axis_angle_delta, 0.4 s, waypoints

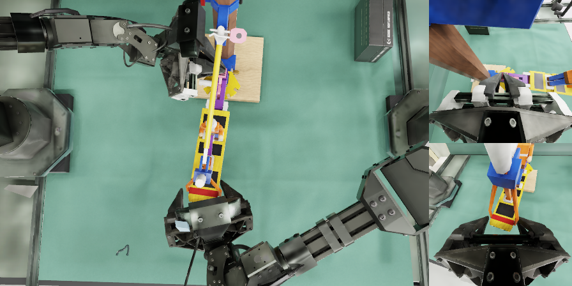R -129 50 127, 76 21 -61, 21 -97 -9, 74. L 103 17 169, -1 -78 -62, -100 1 -1, 2. Camera -154 8 795, 17 3 -98, 1 -100 -3

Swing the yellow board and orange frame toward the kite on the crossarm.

right position: 0.0 0.0 0.0; rotation: 0.07 -0.79 0.61 0.1; gripper: 7.4
left position: 0.0 0.0 -0.2; rotation: 0.37 0.44 -0.82 0.2; gripper: 0.2
